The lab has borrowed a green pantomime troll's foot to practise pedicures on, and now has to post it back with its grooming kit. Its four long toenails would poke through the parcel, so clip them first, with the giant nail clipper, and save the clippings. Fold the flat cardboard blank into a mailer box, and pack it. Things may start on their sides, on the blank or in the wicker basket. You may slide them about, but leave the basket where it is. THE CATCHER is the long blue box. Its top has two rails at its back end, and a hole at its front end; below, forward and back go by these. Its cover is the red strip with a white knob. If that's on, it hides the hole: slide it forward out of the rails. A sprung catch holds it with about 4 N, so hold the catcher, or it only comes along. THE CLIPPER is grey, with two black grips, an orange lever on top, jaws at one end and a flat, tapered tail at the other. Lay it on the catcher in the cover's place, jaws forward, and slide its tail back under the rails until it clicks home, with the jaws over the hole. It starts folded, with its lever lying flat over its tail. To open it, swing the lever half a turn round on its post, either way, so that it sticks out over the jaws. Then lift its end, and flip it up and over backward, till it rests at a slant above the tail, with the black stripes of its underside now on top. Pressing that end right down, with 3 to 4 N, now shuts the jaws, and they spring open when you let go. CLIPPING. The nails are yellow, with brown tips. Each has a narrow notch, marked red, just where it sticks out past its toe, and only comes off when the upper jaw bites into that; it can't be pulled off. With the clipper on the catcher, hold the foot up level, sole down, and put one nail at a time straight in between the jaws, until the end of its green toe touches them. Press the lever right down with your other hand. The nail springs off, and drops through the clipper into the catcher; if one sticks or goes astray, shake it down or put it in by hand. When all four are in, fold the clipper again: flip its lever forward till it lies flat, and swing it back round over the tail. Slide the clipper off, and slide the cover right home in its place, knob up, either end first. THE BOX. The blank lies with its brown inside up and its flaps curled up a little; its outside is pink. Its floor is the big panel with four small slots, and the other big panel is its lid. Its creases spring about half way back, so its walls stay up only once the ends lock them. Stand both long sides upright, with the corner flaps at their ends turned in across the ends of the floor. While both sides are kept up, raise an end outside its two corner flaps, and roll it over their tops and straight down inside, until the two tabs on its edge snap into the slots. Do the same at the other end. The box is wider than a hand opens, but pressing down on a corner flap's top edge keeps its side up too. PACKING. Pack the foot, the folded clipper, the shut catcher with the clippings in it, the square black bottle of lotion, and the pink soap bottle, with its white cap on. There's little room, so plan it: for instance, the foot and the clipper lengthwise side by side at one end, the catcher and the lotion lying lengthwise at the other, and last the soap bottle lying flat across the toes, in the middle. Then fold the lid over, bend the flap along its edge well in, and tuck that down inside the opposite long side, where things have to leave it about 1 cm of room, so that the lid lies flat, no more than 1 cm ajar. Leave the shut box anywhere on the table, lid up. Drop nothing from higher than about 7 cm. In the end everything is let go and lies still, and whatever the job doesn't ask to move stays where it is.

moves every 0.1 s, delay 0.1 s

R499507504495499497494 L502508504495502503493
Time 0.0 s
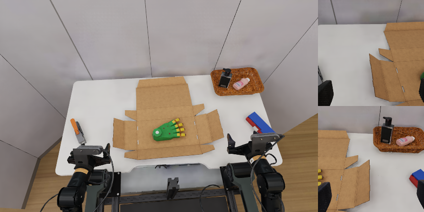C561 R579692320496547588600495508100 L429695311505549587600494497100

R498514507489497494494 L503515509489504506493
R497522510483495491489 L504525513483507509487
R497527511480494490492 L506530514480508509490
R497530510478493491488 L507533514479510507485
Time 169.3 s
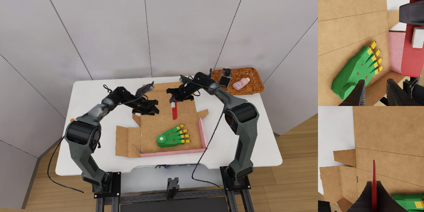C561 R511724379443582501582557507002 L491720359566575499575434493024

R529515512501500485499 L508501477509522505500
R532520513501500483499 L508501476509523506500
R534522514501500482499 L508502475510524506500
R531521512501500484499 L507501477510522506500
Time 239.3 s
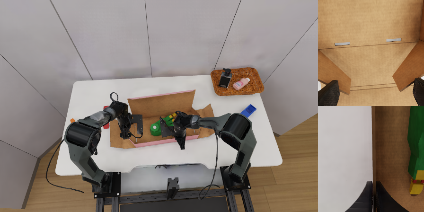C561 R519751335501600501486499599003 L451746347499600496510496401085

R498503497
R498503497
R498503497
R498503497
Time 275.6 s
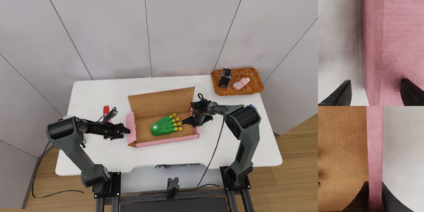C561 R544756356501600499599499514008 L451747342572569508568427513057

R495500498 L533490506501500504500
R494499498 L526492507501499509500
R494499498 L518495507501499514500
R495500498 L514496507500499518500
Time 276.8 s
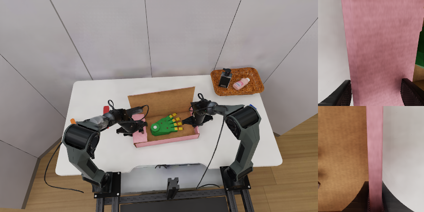C561 R544756356501600499599499514008 L464749343522598499597479514056

R494499498 L497508507501499520487
R494500498 L496508507501499514489
R495500498 L498505506502499508495
R495499498 L497504506502500504474
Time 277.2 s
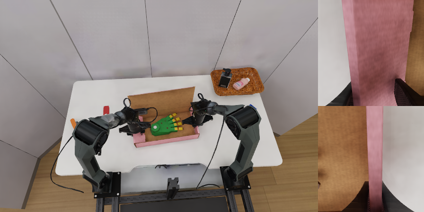C561 R544756356501600499599499514008 L463752343500600497599500515042

R494499498 L496503505502500501474
R494500498 L496503505502500500487
R495500498 L499504505
R495500498 L498505505
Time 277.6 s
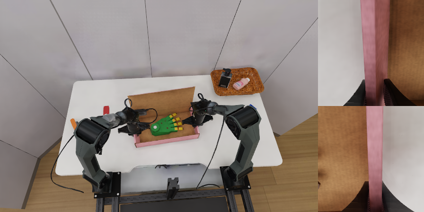C561 R544756356501600499599499514008 L461754343497600497599504514017

R494499498 L498504505
R494500498 L499503504
R494500498 L499501504
R495499498 L499501504501499499483
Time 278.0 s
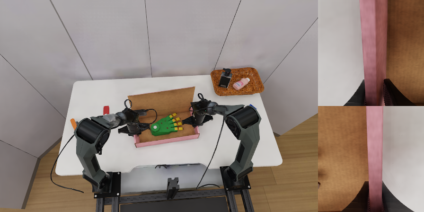C561 R544756356501600499599499514008 L461755343497600498599503514017

R495499498 L499501504500499499483
R495500498 L501500504501500499490
R494500498 L501500504501500499492
R494500498 L502500504501500499492
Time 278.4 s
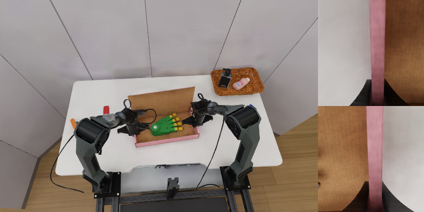C561 R544756356501600499599499514008 L460755343497600497599503514008

R495500498 L502500504501500499492
R495499498 L502500504
R494499498 L502500504
R494500498 L502500504
R495499498 L502500504
R495499498 L502500504
R495500498 L502500504
R494500498 L502500504
R494499498 L502500504
R494499498 L502500504
R495499498 L502500504
R495500498 L502500503
R495500498 L501500503
R494499498 L502500503
R494499498 L502500503
R495500498 L501500504
R495500498 L501500504
R495499498 L502500503
R494499498 L502500503
R494500498 L502500504
R494500498 L502500503
R495499498 L502500503
R495499498 L502500504
R495500498 L502500503
R494500498 L502500503
R494500498 L501500503
R494497501 L501497507
R494495503 L501495510
R494494509499501501492 L500494517501501499492
R493494514 L500493523501502500492
R491495521500502501492 L499493533501503500492
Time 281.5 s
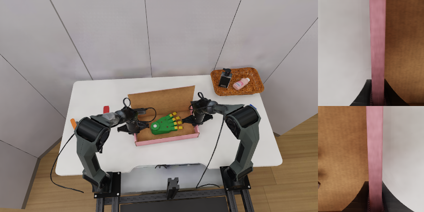C561 R544756358502600499599498513008 L460755346498600497599502513008

R490496524499503501492 L498493539501503500492
R490497517 L498494529
R491497515 L498494526501502500492
R491498513499502502492 L497494525501502500492
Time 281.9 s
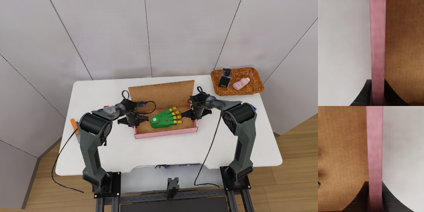C561 R544755366502600499599498510008 L459755356498600497599502510008

R490497514 L498494526
R490497510 L498494520
R490498508499501502492 L499495518501501500492
R490498507 L499495516
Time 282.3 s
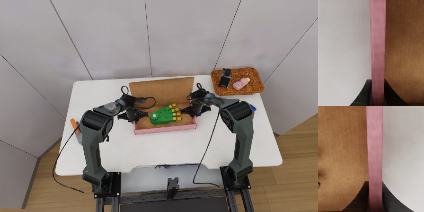C561 R543756370502600499600498508008 L458755363498600497600502508008

R490498507 L499496515
R490499505 L499496513501501500492
R490499504500501502492 L499496511
R490500503 L499498511
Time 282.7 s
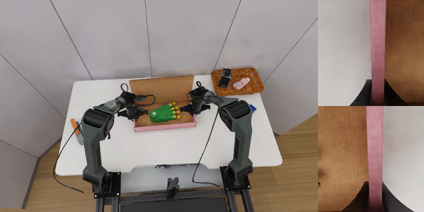C561 R543756373502600499600498507008 L458755366498600497600502507008

R490502503 L498500511
R490502503 L498500510
R490501502 L498500507
R491501500 L499500505
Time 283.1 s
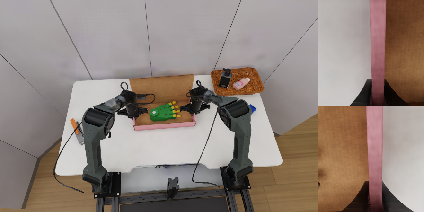C561 R543756374502600499600498506008 L458755368498600497600502507008

R491500499 L499500504
R491500499 L499500504
R491500499 L499500504
R491500499 L499500504
R491500499 L499500504
R491500499 L499500503
R492500499 L499500503
R493500499 L499500503
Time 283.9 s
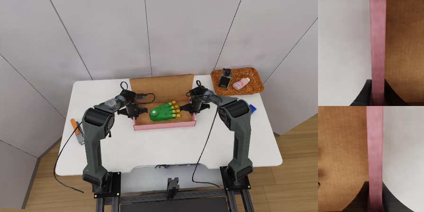C561 R543756375502600499600498506008 L458755369498600497600502507008

R493500499 L499500503
R494500499 L499500503
R495500498 L500500502
R495500498
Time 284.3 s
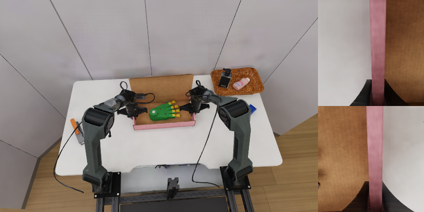C561 R542756375502600499600498506008 L457755369498600497600502506008

R496500498
R498500498499500501514 L501500501501500500522
R500500498499500501507 L501499500501500500522
R502500499500500501519 L500499500501500500515
R507498500500500500513 L500496500
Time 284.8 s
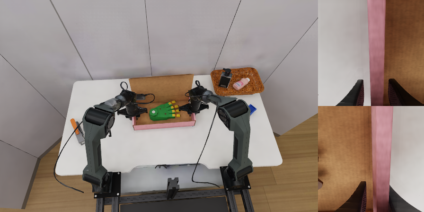C561 R541757374501600499600499506020 L457756369498600496600502507028

R507498501500500500507 L500486501
R507498500 L500477501
R507489501 L501461501
R507479501 L501446502
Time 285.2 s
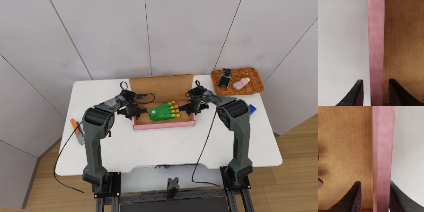C561 R541757374501600498600499507029 L457754369498600496600502507029

R507461501 L495442500502499500500
R507447502 L488443497502498500500
R510449501502503503500 L474461493503496501505
R512458499503504505500 L463478491504494501505
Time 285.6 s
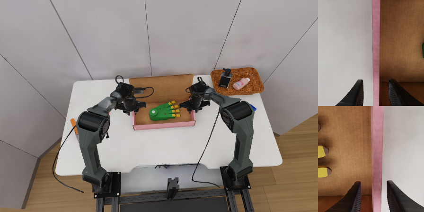C561 R541746375500600498600500507029 L456739369498600498600502508030

R513469498503505506500 L461489490504494501500
R518480497504507508500 L460495489505495501500
R522488494504509510500 L460496492507495501500
R523493494505510511500 L459496492507495501500
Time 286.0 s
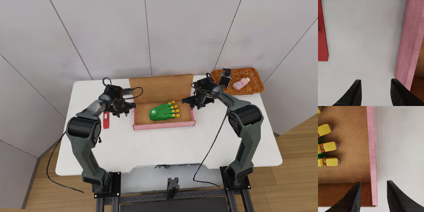C561 R544737374493600501600507502029 L442737364497600499599503517033

R521494498508511511505 L458496493507494501507
R520495500510512510505 L458496493507494501507
R521496500510512510500 L458497493507494502500
R521496500511513509500 L458497492507495502500
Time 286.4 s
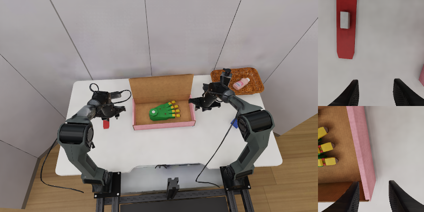C561 R549736372481598508598520491034 L429739361496600503597503525040

R522496500512513508500 L458497492507495502500
R522495500512514507500 L458497492507495502500
R523496500512514505500 L458497493507495502507
R523496500513514504500 L457497493507495502507
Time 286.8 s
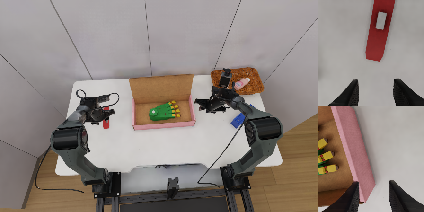C561 R554736371473594520593531480034 L415740357494600507594503533041

R524496500513514503500 L457497493507495502500
R525496500513514502506 L458497492507495502500
R526496499513515501506 L458497492507494502500
R526496499513515500500 L459497492507494502500
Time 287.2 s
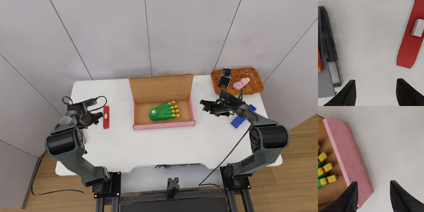C561 R560735370473590535588538470038 L400742353491599511592503540046

R529496498514516498500 L460498493507494501506
R532495497515517496500 L460498493507494501506
R529496498513515496500 L469498495506495501500
R532496497513516493505 L475499495505496501500
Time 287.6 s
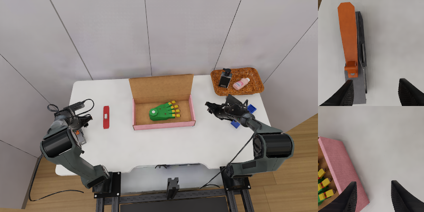C561 R566735369480584550582542462039 L386742349489598516588502547052

R537496495514518491505 L478499496504496501500
R542495493513520487500 L486498498503498501500
R543495493513520485500 L493497500
R543495491509519482500 L498496502
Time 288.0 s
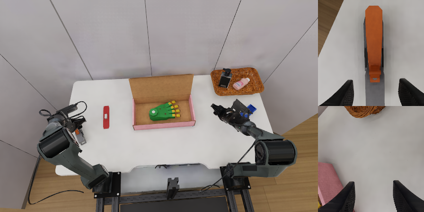C561 R576735367497577563578542453044 L380743347488598518586501551052

R544495489507519480500 L500495503
R544497488503519479506 L500495503
R543498488501518478506 L500495503
R541504487497517477505 L500495503
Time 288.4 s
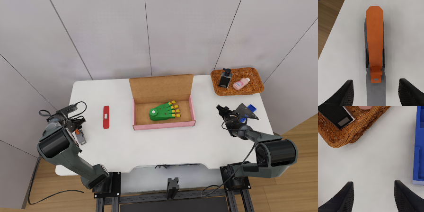C561 R588734366524570567574532440048 L379743347488598518586502550052

R539507486494516477500 L500495503
R528505489496511484500 L500495503
R523506492497509486515 L500496502
R519507495498507488515 L500496502
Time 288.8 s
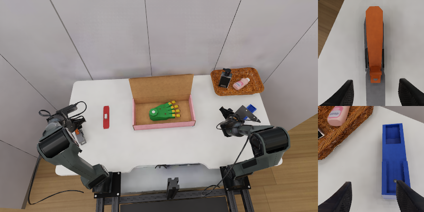C561 R597737363548566558569513429055 L379743347488598518586501551052

R519508495498507488507 L500496502
R515504497500505491500 L499496501
R512502499501503493509 L499496501
R510502501501502494509 L499496502
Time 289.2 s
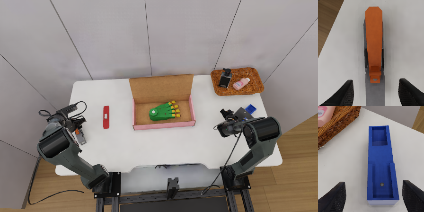C561 R601741361557563553565504424068 L380743347488598518586501551052

R509502501501501494505 L499496501
R509502500501501494500 L499497501
R509502501501501494500 L499497501
R509502500501501494500 L499496501
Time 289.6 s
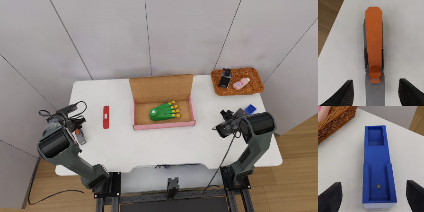C561 R603744361561561551564501423074 L380743347488598518586501550052

R507500500501500495500 L500496501
R506497501502500496500 L500497501
R505496501502500497500 L500497501
R505495501501500497500 L500497501
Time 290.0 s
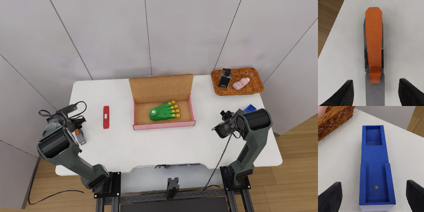C561 R603745361563559551563499423074 L379743347488598519586501550052

R504495501501500497500 L500497501
R504495501 L500497501
R505495501 L500497501
R506495500
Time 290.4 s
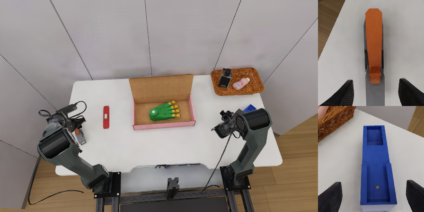C561 R603745361563559551564499423074 L379743347488597519586501551052

R506495500
R506495500
R506495500
R506495500
R505496500
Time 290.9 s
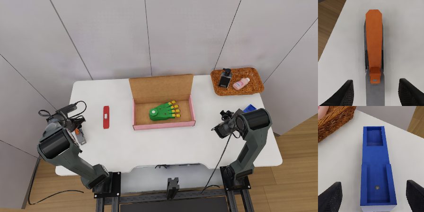C561 R603745361563558551564499423074 L379742348487597519586501551052

R503498500
R502499500
hold
hold
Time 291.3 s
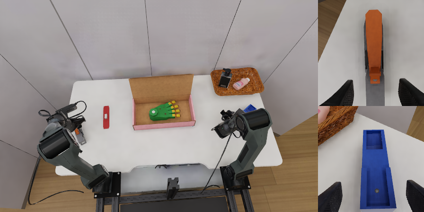C561 R604744362564557552564499423074 L379742348487597520586501550052

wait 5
R502507499 L499507502
R503515499 L497514504
R504525499 L495524507
R504530498 L495531508
R503524498 L496527506500499499500
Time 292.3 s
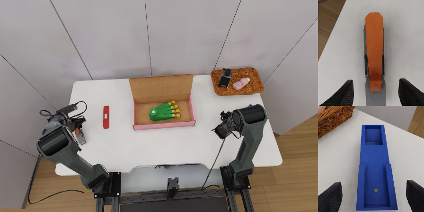C561 R605749362564557551564497423074 L378746349487597520586501551052

R502518499 L497524505
R501512500 L498521504
R500510500 L498520503
R500508500 L498518502
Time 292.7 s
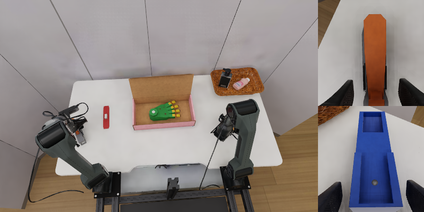C561 R606756361564557552564497424074 L377753351487597520586500551052

R500506500 L499514501
R500504500 L499512501
L499512501
L499512501
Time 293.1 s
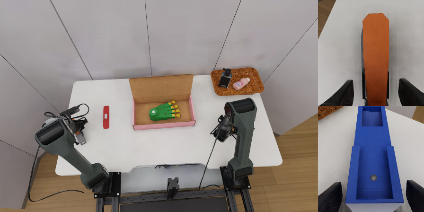C561 R606758361564557552564497424074 L377757352487597520586500551052

L499512501
L499510501
L499508500
L499505500
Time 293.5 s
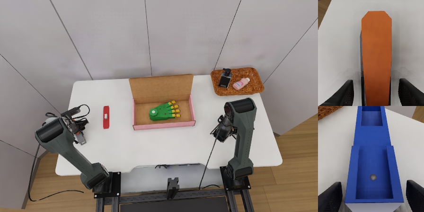C561 R606758361564557552564497423074 L377760352488597520586500551052

L499504500
L500504500
L500504500
L499503500
L499503500
L500503500
L500503500
L499503500
L500503500
L499503500
L500503500
L500503500
L500504500
L500503500
L499503500
L499503500
L500503500
L500503500
L500504500
L499503500
L500503500
L500503500
L500503500
R500500500500500500460 L499503500499500500460
R500500500500500500460 L499503500499500500460
